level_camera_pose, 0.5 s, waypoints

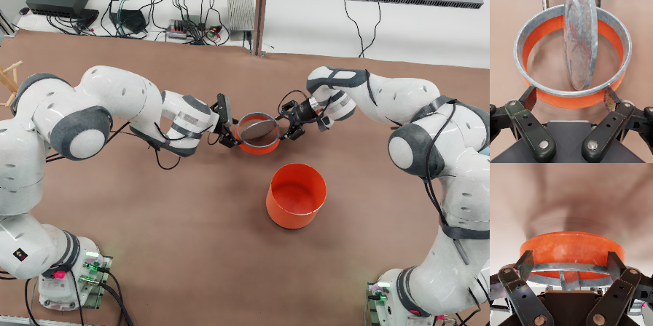R 152 1065 678, -70 71 -11, 15 -1 -99, 84. L 2 1063 655, 70 71 11, 16 0 -99, 84. Camera 1124, 2 90 45, 100 -2 0
R538766420430571489515499401084 L500766414570571511516500401084

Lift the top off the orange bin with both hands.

R538766419431571489515499401084 L500765413570571511516499401084
